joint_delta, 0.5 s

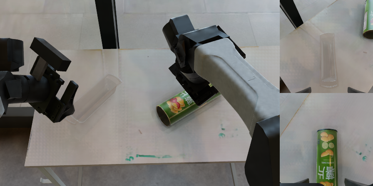R joints 20 124 107 -61 27 76, 448 -129 115, 34 -36 -87, -84 -53 -11, 74. L joints 1 98 72 -31 28 36, 401 202 133, 48 -46 -75, -68 -73 1, 74. Camera 42 8 763, 52 -1 -85, -1 -100 0

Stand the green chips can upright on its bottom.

R504540409629500505499 L500500500500500500499
